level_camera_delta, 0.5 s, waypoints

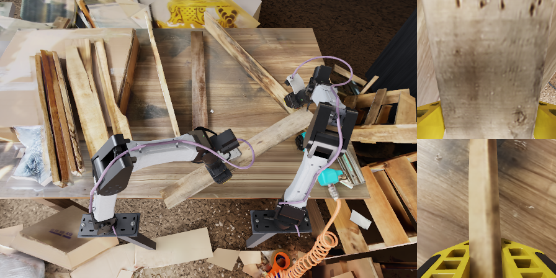R 348 800 661, -24 79 56, 86 -9 50, 20. L 32 821 347, 23 97 12, 50 -2 -87, 76. Camera 903, -1 87 50, 100 1 0

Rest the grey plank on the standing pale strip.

R501476506502500503480 L503465505498502496459
